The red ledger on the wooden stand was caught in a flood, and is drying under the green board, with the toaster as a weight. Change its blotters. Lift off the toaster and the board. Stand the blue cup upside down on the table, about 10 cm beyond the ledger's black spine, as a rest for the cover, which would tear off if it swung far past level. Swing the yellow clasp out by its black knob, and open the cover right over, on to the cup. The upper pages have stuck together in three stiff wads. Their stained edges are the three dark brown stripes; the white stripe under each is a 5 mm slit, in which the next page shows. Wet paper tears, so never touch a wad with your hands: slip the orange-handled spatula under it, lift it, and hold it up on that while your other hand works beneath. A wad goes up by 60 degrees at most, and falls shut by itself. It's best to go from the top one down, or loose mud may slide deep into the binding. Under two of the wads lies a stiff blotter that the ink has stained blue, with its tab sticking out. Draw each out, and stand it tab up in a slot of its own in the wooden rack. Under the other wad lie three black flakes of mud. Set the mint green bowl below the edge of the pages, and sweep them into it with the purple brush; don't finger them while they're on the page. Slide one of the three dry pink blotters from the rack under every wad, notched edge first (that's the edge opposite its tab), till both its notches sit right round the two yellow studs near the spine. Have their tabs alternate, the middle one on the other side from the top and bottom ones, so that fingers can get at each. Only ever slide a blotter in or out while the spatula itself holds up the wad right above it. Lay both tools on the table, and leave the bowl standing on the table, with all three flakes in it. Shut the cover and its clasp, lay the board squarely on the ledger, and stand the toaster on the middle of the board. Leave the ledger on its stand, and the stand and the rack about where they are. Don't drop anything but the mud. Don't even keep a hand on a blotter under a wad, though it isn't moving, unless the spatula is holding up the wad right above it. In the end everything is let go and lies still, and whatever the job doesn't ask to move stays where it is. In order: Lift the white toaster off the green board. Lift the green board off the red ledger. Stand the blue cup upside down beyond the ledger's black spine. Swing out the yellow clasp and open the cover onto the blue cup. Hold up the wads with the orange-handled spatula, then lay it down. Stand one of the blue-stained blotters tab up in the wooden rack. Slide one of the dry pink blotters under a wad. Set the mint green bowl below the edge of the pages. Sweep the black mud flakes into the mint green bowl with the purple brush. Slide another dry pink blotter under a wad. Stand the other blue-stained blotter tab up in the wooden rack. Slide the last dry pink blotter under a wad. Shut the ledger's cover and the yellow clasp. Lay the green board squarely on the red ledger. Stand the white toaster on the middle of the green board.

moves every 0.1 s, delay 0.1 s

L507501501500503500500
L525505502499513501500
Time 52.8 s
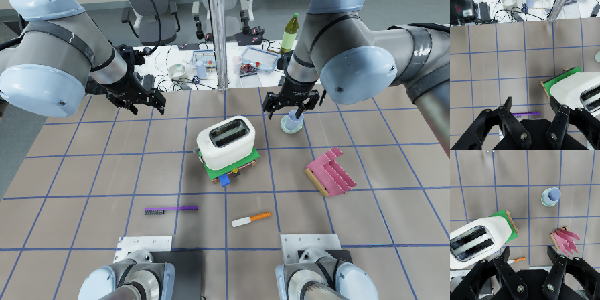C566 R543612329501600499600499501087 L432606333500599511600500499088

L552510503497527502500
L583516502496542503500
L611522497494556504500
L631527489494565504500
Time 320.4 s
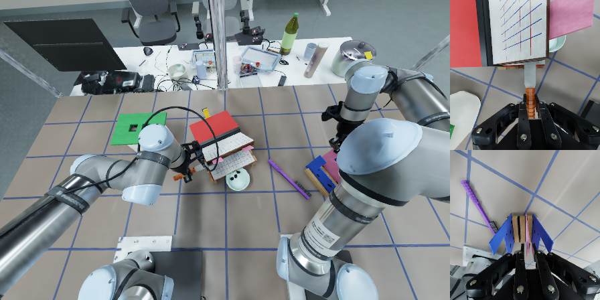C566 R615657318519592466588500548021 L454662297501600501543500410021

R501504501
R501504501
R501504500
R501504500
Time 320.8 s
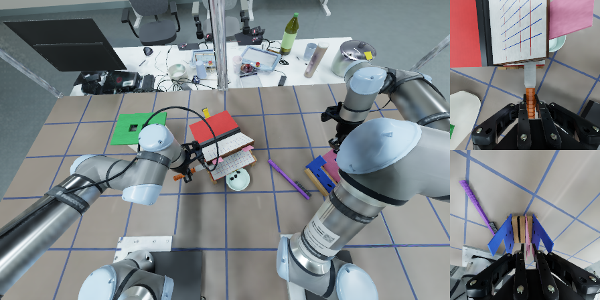C566 R615658318519592466588500548021 L454662297501600501543500410021

R501504500
R501505500
R501504500
R500503500
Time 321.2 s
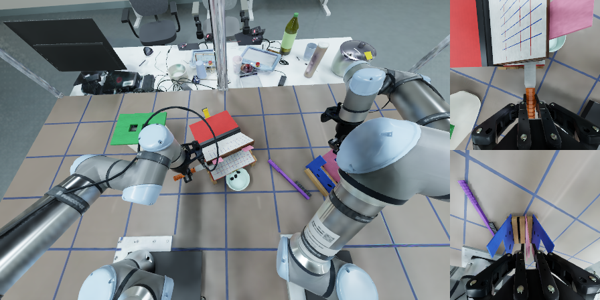C566 R615659318519592466588500548021 L454662297501600501543500410021

hold
hold
hold
hold
R500500500499500500479
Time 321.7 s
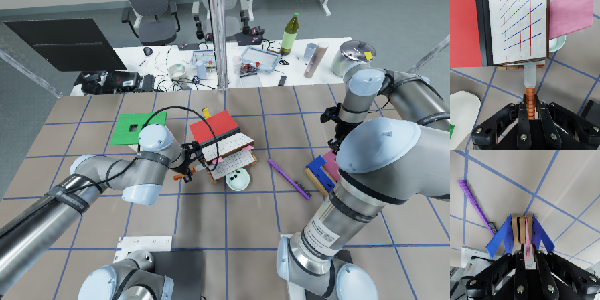C566 R615660318519592466588500548021 L454662297501600501543500410021

R500500500499500500479
R500500500499500500479
hold
R501499501500500500493
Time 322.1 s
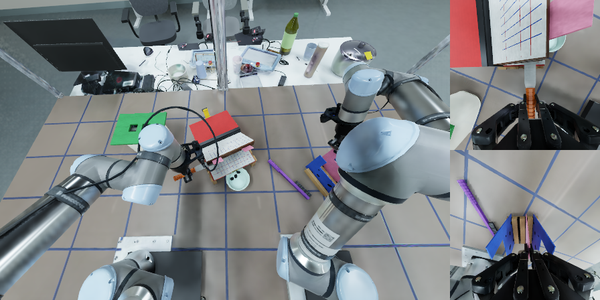C566 R615660318519592465588500547005 L454662297501600501543500410021

hold
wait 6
R499480500
R499460501
R497440504
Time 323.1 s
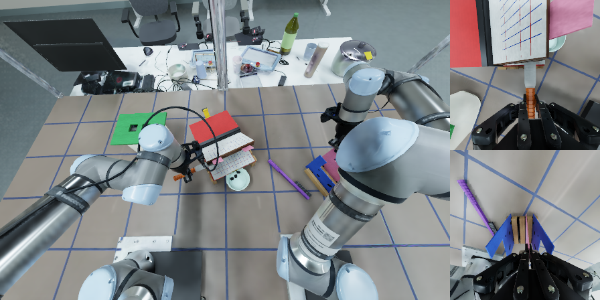C566 R615659318519592465588500547003 L454662297501600501543500410021

R496427507
R494421510
R493418511
R492417512
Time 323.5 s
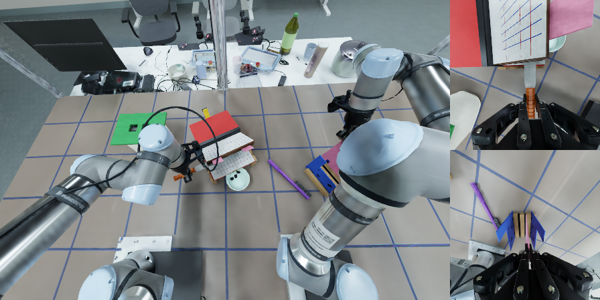C566 R615643319518592465588500547003 L454662297501600501543500410021

R491416512
R491416512
R491417513
R493437509
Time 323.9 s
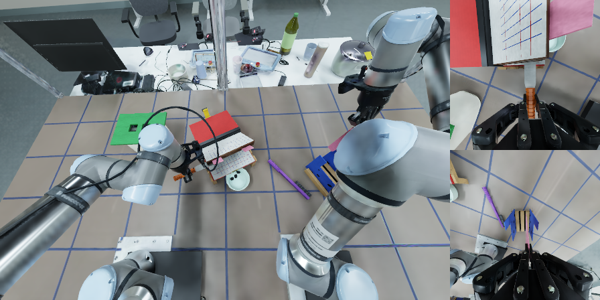C566 R613623323519592466588500547003 L454662297501600501543500410021

R495458506
R496476503
R498489501
R498495501
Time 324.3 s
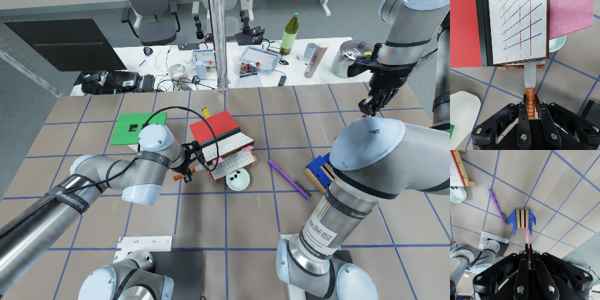C566 R612611324519592466588500547003 L454662297501600501543500410021

R499498500
hold
hold
R496502501500497499497
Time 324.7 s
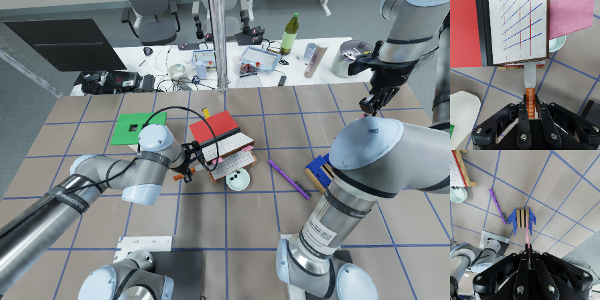C566 R611610325519592465588500548003 L454662297501600501543500410021

R487504502500489497497
R473508503501476493497
R456511503501462489497
R439513501502449484497
R424514496502438480497
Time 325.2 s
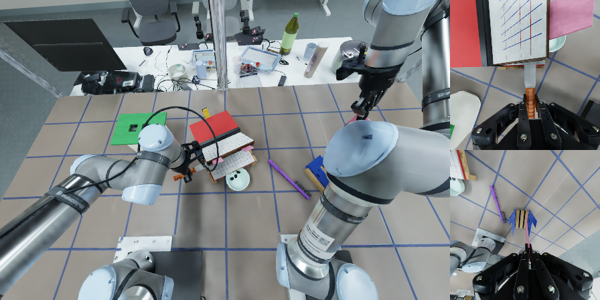C566 R606612325528591470579496562003 L454662297501600501543500410021

R413514489501431476497
R408512481501429473497
R408509472502430471497
R413506464503435471497
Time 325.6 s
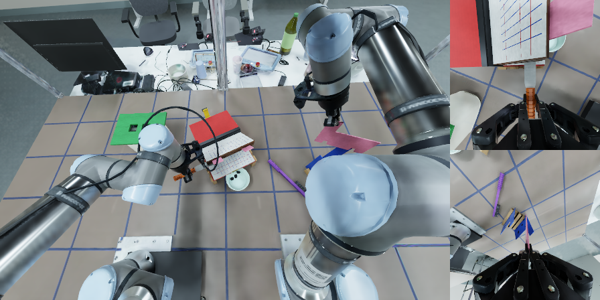C566 R586615324555583494533485593003 L454662297501600501543500410021

R424504460503443472497
R438502460504453476497
R456501467503466482497
R472501476502478488497
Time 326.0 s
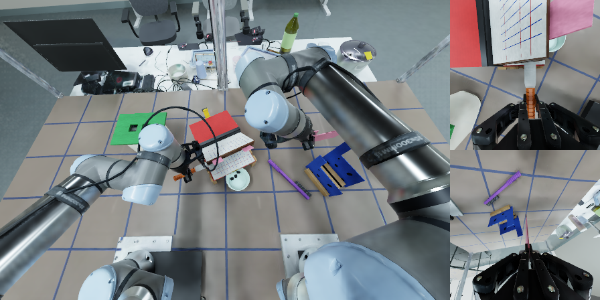C566 R566617316567569527480481596003 L454662297501600501543500410021

R485500485501488493497
R493500492501494496497
R498500496501497498497
R500500498
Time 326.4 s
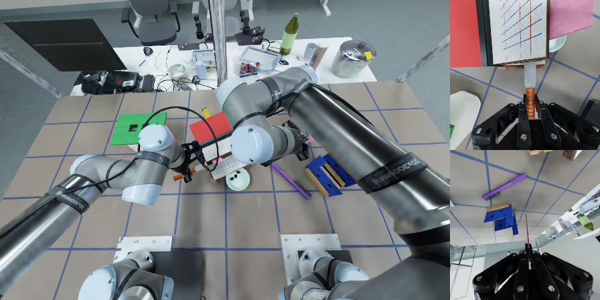C566 R561617311568563538466482592003 L454662297501600501543500410021

hold
R495503498502499501497
R479510494506497504497
R456522488513494508497
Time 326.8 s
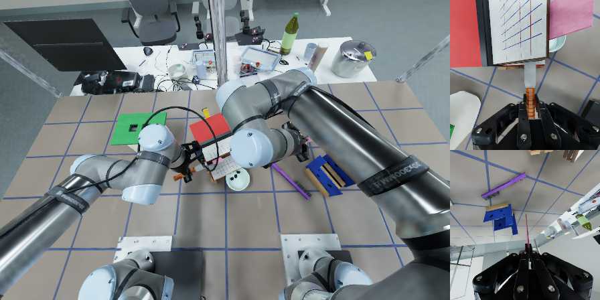C566 R561617311568562539464481592003 L454662297501600501543500410021

R429534478520490514497
R406546466526486521497
R389554451529483527497
R411543458523486523497
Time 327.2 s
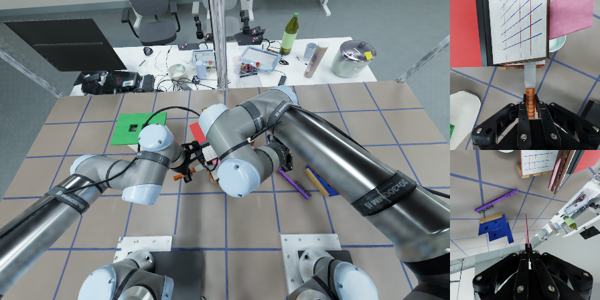C566 R546624306558562553460464585003 L454662297501600501543500410021

R407545446522485527497
R408545436521484531497
R407546425520483534497
R428536439515486528497
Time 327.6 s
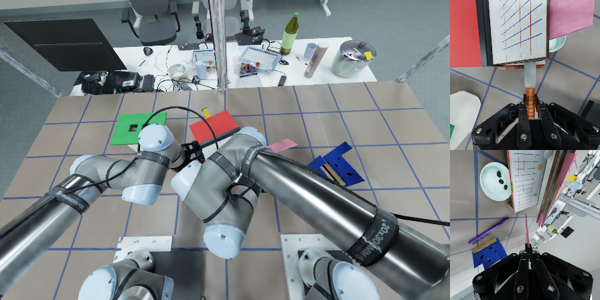C566 R519637292533559574462437567003 L454662297501600501543500410021

R436533437512487528497
R448527443509488525497
R460522452507490520497
R473515466504493514497
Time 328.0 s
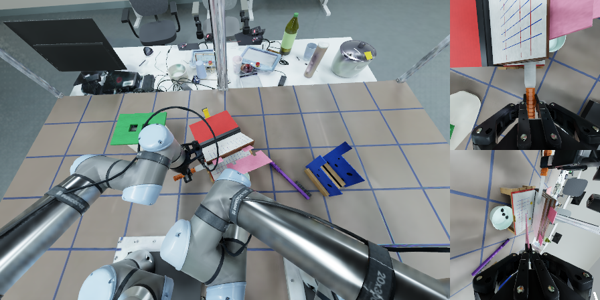C566 R506644279513556582470424557003 L454662297501600501543500410021

R484509479502496509497
R491505489501498505497
R496502495
R498501498
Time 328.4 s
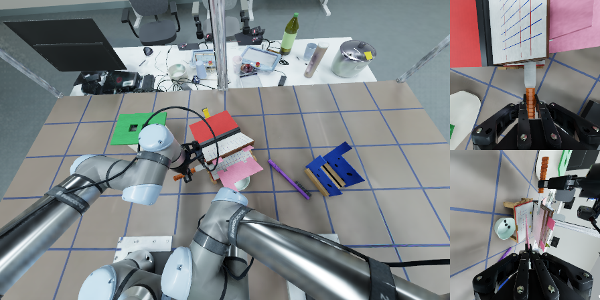C566 R501646272504554584474419553003 L454662297501600501543500410021

hold
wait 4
R499506502503500501497
R499511504506500503497
R498517505509500504497
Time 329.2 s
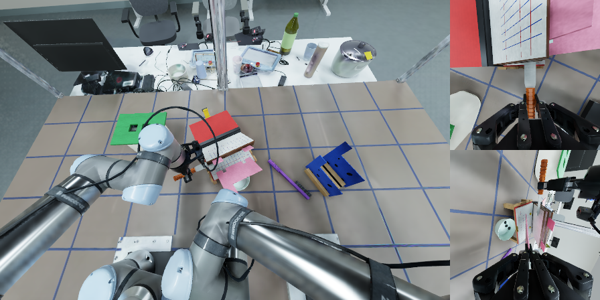C566 R500647272503554584475419553003 L454662297501600501543500410021

R498521505511500504497
R498519505510500504497
R499520505510500504497
R499521505510500505497
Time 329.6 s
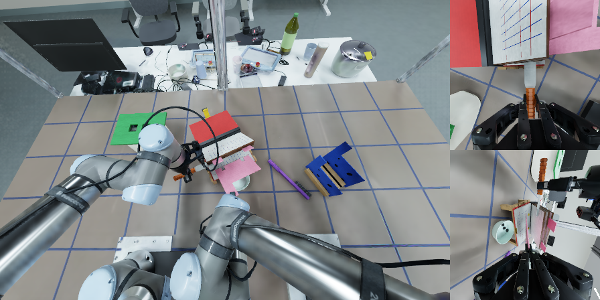C566 R500651273501547588479414546003 L454662297501600501543500410021

R499522505511500505497
R499523506512500505497
R499520505511500504497
R499520505511500504497
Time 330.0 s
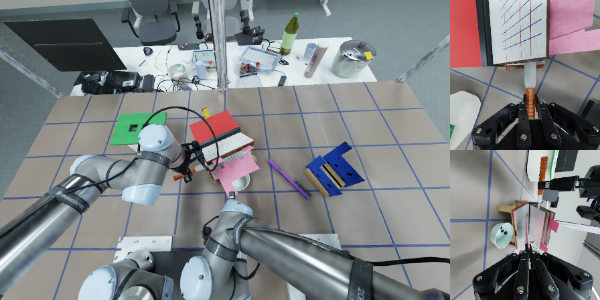C566 R499656275499539592483409538003 L454662297501600501543500410021

R499521505511500505497
R499522505511499505497
R498523505512499505497
R499520505510500505497
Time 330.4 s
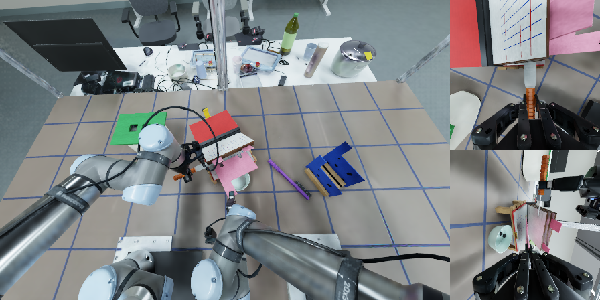C566 R499661276497530595486405529003 L454662297501600501543500410021

R499520505511500505497
R499520505511500505497
R499521505511500505497
R500520505510500504497
